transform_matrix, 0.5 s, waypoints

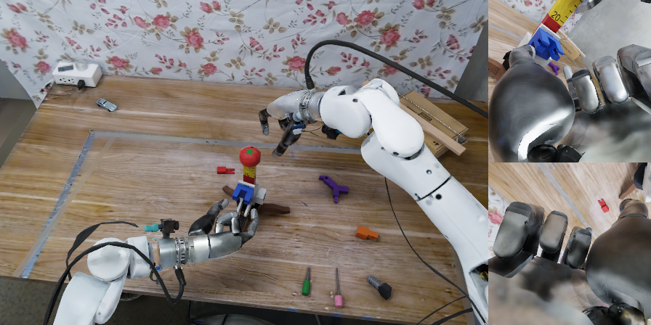R 590 -67 231, -10 36 -93, -96 -30 -1, 54, tips 26 -127 249, 26 -193 248, 29 -143 144, 51 -138 138, 63 -148 117. L 458 4 163, 95 -30 0, -30 -95 0, 55, tips -49 138 232, -47 203 231, -14 157 133, 6 159 130, 23 168 117. Camera 36 -36 891, 60 4 -80, 6 -100 0
right matrix: 0.278 -0.955 -0.099 0.590 -0.886 -0.295 0.358 -0.067 -0.371 -0.012 -0.929 0.231; gripper: 0.054; thumb: 0.026 -0.127 0.249; index: 0.026 -0.193 0.248; middle: 0.029 -0.143 0.144; ring: 0.051 -0.138 0.138; little: 0.063 -0.148 0.117
left matrix: 0.000 -0.303 0.953 0.458 -0.003 -0.953 -0.303 0.004 1.000 -0.003 -0.001 0.163; gripper: 0.055; thumb: -0.049 0.138 0.232; index: -0.047 0.203 0.231; middle: -0.014 0.157 0.133; ring: 0.006 0.159 0.130; little: 0.023 0.168 0.117

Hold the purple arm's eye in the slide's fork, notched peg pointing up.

right matrix: 0.279 -0.955 -0.099 0.590 -0.886 -0.296 0.358 -0.067 -0.371 -0.012 -0.929 0.231; gripper: 0.056; index: 0.026 -0.192 0.248
left matrix: -0.005 -0.301 0.954 0.449 -0.003 -0.954 -0.301 0.009 1.000 -0.004 0.004 0.164; gripper: 0.058; index: -0.047 0.202 0.231
